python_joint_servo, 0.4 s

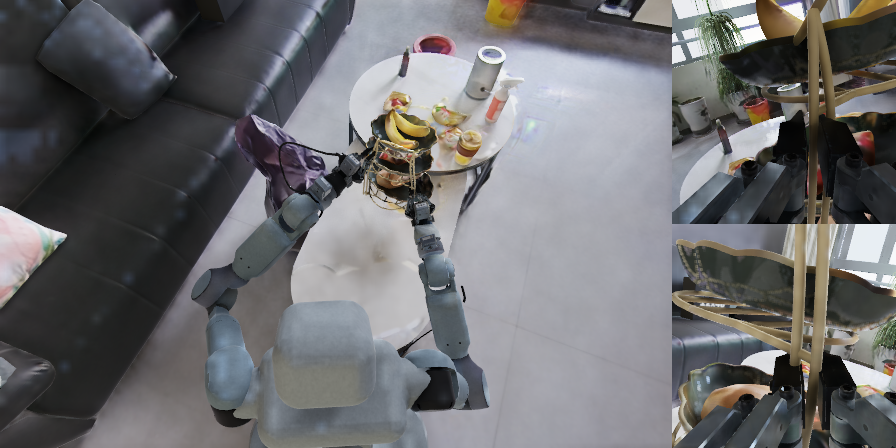R joints -62 62 35 120 15 -19 -2, 593 -280 244, 98 11 16, 7 -96 26, 8. L joints 3 -70 17 -99 -43 31 -2, 625 -161 370, 66 -75 5, -72 -64 -25, 8. Camera -83 -26 1213, 48 -1 -87, -5 -100 -2
right.servo_j([-1.082, 1.076, 0.614, 2.101, 0.268, -0.329, -0.030])
right.gripper.move(0.008)
left.servo_j([0.051, -1.215, 0.301, -1.735, -0.758, 0.541, -0.035])
left.gripper.move(0.008)

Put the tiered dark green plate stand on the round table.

right.servo_j([-0.883, 1.048, 0.564, 1.863, 0.282, -0.266, -0.105])
right.gripper.move(0.000)
left.servo_j([-0.065, -1.296, 0.385, -1.483, -0.757, 0.428, -0.010])
left.gripper.move(0.000)
